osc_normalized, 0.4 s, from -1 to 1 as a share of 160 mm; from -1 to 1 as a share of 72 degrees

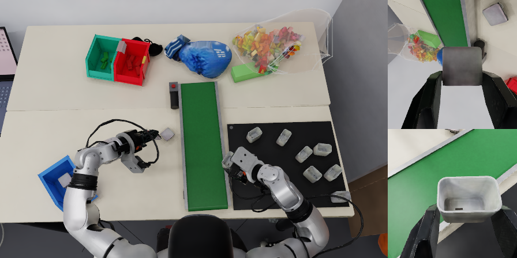R 290 -95 121, 46 61 -65, 83 -56 6, 46. L 371 143 160, 55 -59 -59, 18 77 -61, 37. Camera 30 8 1008, 39 1 -92, 0 -100 -1

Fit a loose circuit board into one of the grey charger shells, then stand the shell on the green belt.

[0.177, 0.437, 0.038, -0.045, 0.015, 0.275, 0.24, -0.154, -0.302, 0.171, 0.053, -0.284, -0.480, 0.45]
